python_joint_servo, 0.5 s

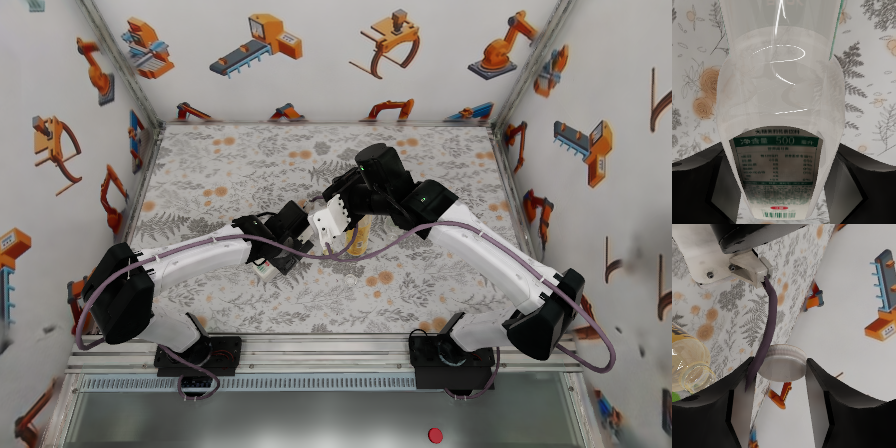R joints 46 76 77 -39 -10 -84, 284 -32 288, 42 67 -61, 51 39 77, 39. L joints -49 84 54 -38 -17 1, 227 115 81, 44 -10 -89, -65 -72 -24, 55. Camera -168 -19 944, 49 -1 -87, -1 -100 1
right.servo_j([0.799, 1.330, 1.350, -0.687, -0.181, -1.471])
right.gripper.move(0.039)
left.servo_j([-0.856, 1.464, 0.944, -0.661, -0.298, 0.022])
left.gripper.move(0.055)

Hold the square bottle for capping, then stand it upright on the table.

right.servo_j([0.800, 1.344, 1.352, -0.663, -0.180, -1.469])
right.gripper.move(0.034)
left.servo_j([-0.827, 1.305, 0.714, -0.084, -0.384, 0.390])
left.gripper.move(0.051)
